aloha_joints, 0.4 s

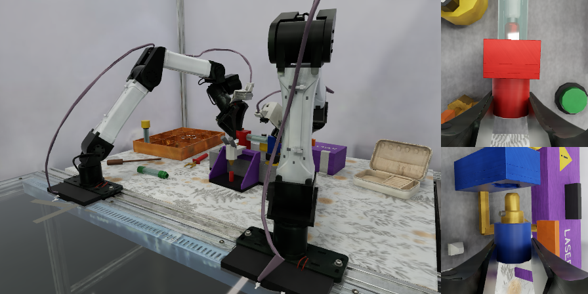R joints 11 86 40 12 -32 -73, 386 -163 122, 59 67 -45, 68 -11 73, 28. L joints -20 131 119 -66 46 71, 415 50 119, -10 -70 -71, -99 12 1, 28. Camera -482 -471 350, 81 53 -26, 55 -84 -1
[-0.353, 2.280, 2.072, -1.158, 0.796, 1.244, 0.30, 0.194, 1.496, 0.697, 0.211, -0.565, -1.282, 0.30]

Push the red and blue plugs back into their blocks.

[-0.353, 2.280, 2.072, -1.158, 0.797, 1.244, 0.00, 0.193, 1.510, 0.704, 0.211, -0.573, -1.285, 0.00]
